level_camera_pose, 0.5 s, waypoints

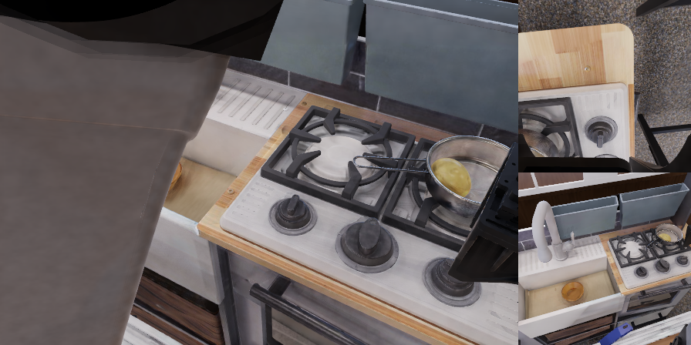R 161 290 209, -5 100 -2, -58 -4 -82, 55. Camera 351, -2 70 71, 100 3 0
R540573302495600498442496418055

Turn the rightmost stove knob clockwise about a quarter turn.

R541562303498600500442499419055
